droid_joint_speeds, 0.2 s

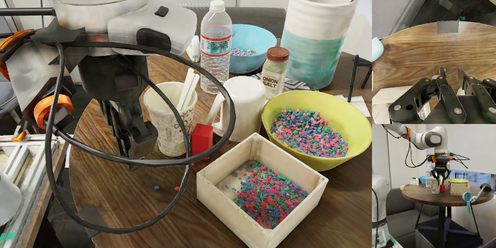R joints 2 -27 -17 -139 -11 113 -39, 389 -132 99, -1 -4 -100, -52 85 -3, 27. Camera 464 -421 407, 1 75 -66, 100 -4 -3

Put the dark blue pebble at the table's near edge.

[0.07, 0.23, 0.00, -0.04, 0.08, 0.27, 0.02, 0.69]
